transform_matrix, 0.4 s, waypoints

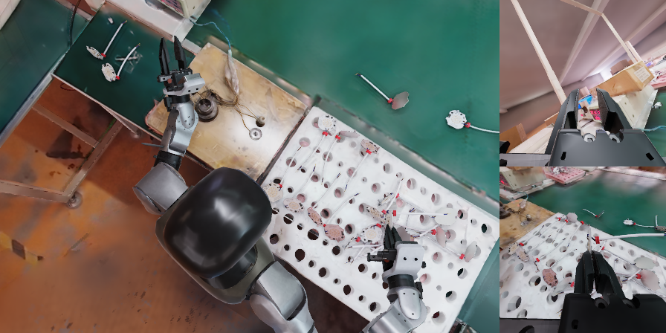R 245 -252 156, 70 56 -45, 64 -77 3, 2. L 240 365 205, 57 63 52, 81 -33 -49, 25. Camera 41 -37 987, 13 11 -98, 66 -75 0
right matrix: 0.329 0.638 0.696 0.245 0.303 -0.769 0.562 -0.252 0.894 0.026 -0.447 0.156; gripper: 0.002
left matrix: 0.136 0.810 0.571 0.240 -0.698 -0.331 0.635 0.365 0.703 -0.485 0.520 0.205; gripper: 0.025

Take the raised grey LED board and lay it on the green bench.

right matrix: 0.425 0.718 0.552 0.282 -0.047 -0.591 0.805 -0.151 0.904 -0.368 -0.218 0.178; gripper: 0.000
left matrix: -0.104 0.693 0.714 0.268 -0.937 -0.309 0.163 0.261 0.334 -0.652 0.681 0.225; gripper: 0.026
